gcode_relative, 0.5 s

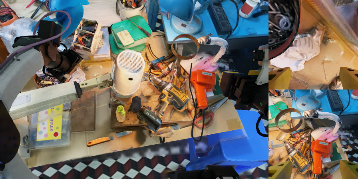R 251 -291 331, 81 0 -58, -1 -100 0, 59. L 432 186 85, 27 -20 -94, 67 -66 33, 62. Camera 53 4 734, 40 -7 -92, -7 -100 4

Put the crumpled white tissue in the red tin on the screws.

T1 G91 G1 X0.0 Y0.0 Z0.0 A0.0 B0.0 C0.0 S60.4
T2 G91 G1 X-2.4 Y-56.4 Z-6.6 A0.5 B6.1 C-1.0 S67.8
